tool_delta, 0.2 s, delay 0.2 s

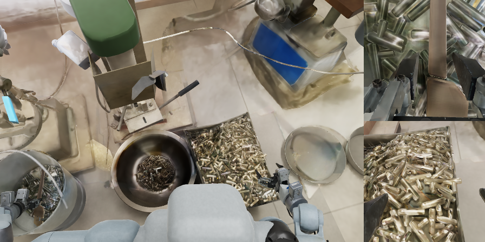R 372 1162 316, -24 58 78, 96 1 28, 101. L -722 1344 199, -2 92 39, 100 0 4, 38. Camera 1542, 0 91 42, 100 0 0

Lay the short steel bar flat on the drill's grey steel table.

L520521438496501507501
